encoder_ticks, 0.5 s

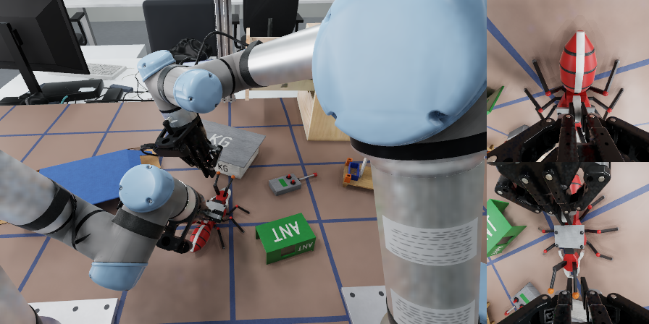R joints 129 -66 92 -104 -102 -116, 398 50 125, -2 -27 -96, 39 88 -26, 15. L joints -120 -96 -152 11 93 -186, 302 59 64, 48 -21 -85, 40 92 0, 11. Camera -168 -14 644, 76 -4 -65, -5 -100 -1
3519,1297,3091,859,885,730,15,685,950,314,2170,3110,-63,11

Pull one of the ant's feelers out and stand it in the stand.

3506,1317,3158,770,884,723,15,685,950,314,2170,3110,-63,0
